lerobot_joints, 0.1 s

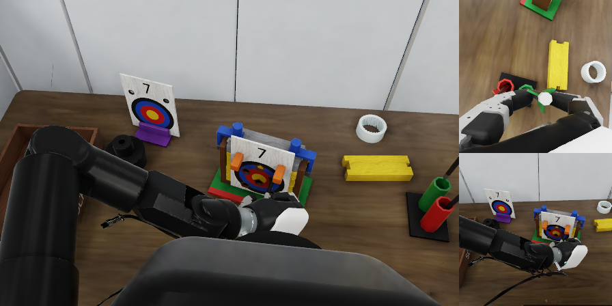R joints -36 -65 14 10 -5 0 43, 488 -399 223, 9 48 -87, 98 11 16, 7, tips -5 130 177, -4 155 174, -14 122 115, -33 124 111, -52 128 109. L joints -70 25 -99 -17 78 2 -29, 431 -27 87, 82 16 -55, -15 -87 -47, 26, tips 9 120 180, 8 165 176, 17 123 114, 36 124 110, 55 128 108. Camera -3 21 815, 61 2 -79, 4 -100 0
{"right_j1.pos": -36.2, "right_j2.pos": -64.6, "right_j3.pos": 14.0, "right_j4.pos": 9.7, "right_j5.pos": -5.3, "right_j6.pos": -0.1, "right_j7.pos": 43.1, "right_grip.pos": 7, "right_thumb_x.pos": -5.0, "right_thumb_y.pos": 130.0, "right_thumb_z.pos": 177.1, "right_index_x.pos": -4.1, "right_index_y.pos": 155.0, "right_index_z.pos": 174.1, "right_middle_x.pos": -14.1, "right_middle_y.pos": 122.1, "right_middle_z.pos": 114.6, "right_ring_x.pos": -33.3, "right_ring_y.pos": 124.1, "right_ring_z.pos": 111.2, "right_little_x.pos": -52.1, "right_little_y.pos": 127.7, "right_little_z.pos": 109.0, "left_j1.pos": -70.5, "left_j2.pos": 24.6, "left_j3.pos": -99.4, "left_j4.pos": -17.4, "left_j5.pos": 78.1, "left_j6.pos": 1.9, "left_j7.pos": -29.2, "left_grip.pos": 25, "left_thumb_x.pos": 9.3, "left_thumb_y.pos": 120.3, "left_thumb_z.pos": 179.6, "left_index_x.pos": 7.5, "left_index_y.pos": 164.7, "left_index_z.pos": 175.8, "left_middle_x.pos": 17.1, "left_middle_y.pos": 123.5, "left_middle_z.pos": 114.2, "left_ring_x.pos": 35.6, "left_ring_y.pos": 123.9, "left_ring_z.pos": 110.1, "left_little_x.pos": 54.9, "left_little_y.pos": 127.7, "left_little_z.pos": 107.8}

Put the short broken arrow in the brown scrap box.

{"right_j1.pos": -36.5, "right_j2.pos": -64.6, "right_j3.pos": 14.2, "right_j4.pos": 9.8, "right_j5.pos": -5.3, "right_j6.pos": -0.3, "right_j7.pos": 43.5, "right_grip.pos": 0, "right_thumb_x.pos": -5.0, "right_thumb_y.pos": 129.9, "right_thumb_z.pos": 177.2, "right_index_x.pos": -4.1, "right_index_y.pos": 154.8, "right_index_z.pos": 174.0, "right_middle_x.pos": -14.1, "right_middle_y.pos": 122.1, "right_middle_z.pos": 114.5, "right_ring_x.pos": -33.3, "right_ring_y.pos": 124.1, "right_ring_z.pos": 111.2, "right_little_x.pos": -52.1, "right_little_y.pos": 127.7, "right_little_z.pos": 109.0, "left_j1.pos": -70.5, "left_j2.pos": 24.8, "left_j3.pos": -99.2, "left_j4.pos": -17.9, "left_j5.pos": 78.4, "left_j6.pos": 2.0, "left_j7.pos": -29.3, "left_grip.pos": 31, "left_thumb_x.pos": 9.3, "left_thumb_y.pos": 120.9, "left_thumb_z.pos": 179.3, "left_index_x.pos": 7.5, "left_index_y.pos": 164.5, "left_index_z.pos": 175.8, "left_middle_x.pos": 17.1, "left_middle_y.pos": 123.5, "left_middle_z.pos": 114.2, "left_ring_x.pos": 35.6, "left_ring_y.pos": 123.9, "left_ring_z.pos": 110.1, "left_little_x.pos": 54.9, "left_little_y.pos": 127.7, "left_little_z.pos": 107.8}
